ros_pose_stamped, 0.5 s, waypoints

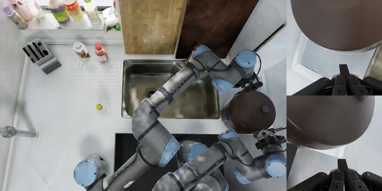R 33 -636 213, 34 -49 -81, 14 -82 55, 0. L 313 -579 207, -15 -35 -93, -23 92 -31, 0. Camera 66 -12 1256, 25 -4 -97, -15 -99 0
right_pose: {position: {x: 0.0333, y: -0.6355, z: 0.2131}, orientation: {x: 0.943, y: 0.118, z: 0.144, w: 0.275}}
right_gripper: {position: 0.0004}
left_pose: {position: {x: 0.3131, y: -0.5794, z: 0.2072}, orientation: {x: 0.101, y: -0.976, z: 0.168, w: 0.094}}
left_gripper: {position: 0.0001}

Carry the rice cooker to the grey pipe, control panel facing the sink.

right_pose: {position: {x: 0.0333, y: -0.6344, z: 0.1781}, orientation: {x: 0.944, y: 0.117, z: 0.143, w: 0.274}}
left_pose: {position: {x: 0.3126, y: -0.5787, z: 0.1785}, orientation: {x: 0.100, y: -0.976, z: 0.171, w: 0.092}}
left_gripper: {position: 0.0003}
